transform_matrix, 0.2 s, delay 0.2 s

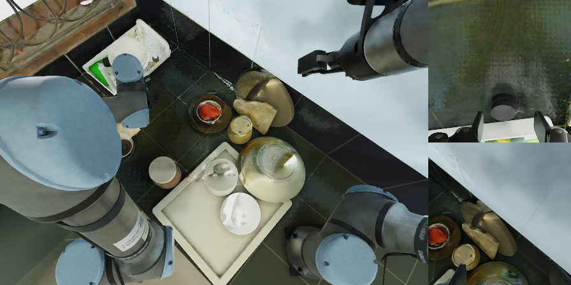R 376 -235 410, 48 -2 -87, -2 -100 1, 88. L 580 309 46, 36 28 -89, -62 78 0, 58. Camera 81 1 761, 37 -1 -93, -1 -100 0
right matrix: 0.875 -0.020 0.484 0.376 -0.013 -1.000 -0.018 -0.235 0.484 0.009 -0.875 0.410; gripper: 0.088
left matrix: -0.698 -0.620 0.358 0.580 -0.552 0.785 0.283 0.309 -0.456 0.000 -0.890 0.046; gripper: 0.058

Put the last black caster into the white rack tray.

left matrix: -0.695 -0.623 0.360 0.593 -0.554 0.782 0.284 0.319 -0.458 -0.002 -0.889 0.018
